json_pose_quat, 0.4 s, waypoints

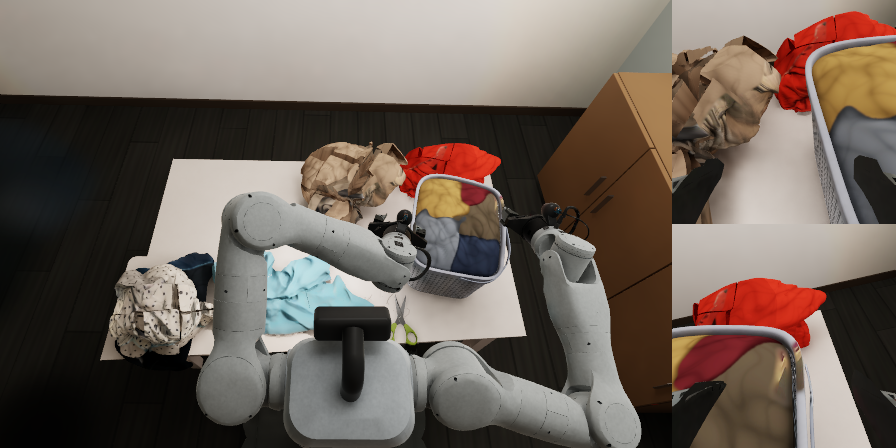R 472 -481 315, 83 0 -56, -12 -98 -18, 81. L 439 -150 309, 78 -20 -59, -29 -95 -7, 81. Camera -121 36 1251, 50 -1 -87, 1 -100 2
{"right": {"position": [0.472, -0.481, 0.315], "rotation": [0.052, -0.877, 0.098, -0.467], "gripper": 0.081}, "left": {"position": [0.439, -0.150, 0.309], "rotation": [0.036, 0.881, -0.147, 0.449], "gripper": 0.081}}

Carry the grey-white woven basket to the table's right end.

{"right": {"position": [0.471, -0.481, 0.318], "rotation": [0.053, -0.876, 0.098, -0.469], "gripper": 0.082}, "left": {"position": [0.440, -0.147, 0.316], "rotation": [0.036, 0.879, -0.145, 0.452], "gripper": 0.082}}
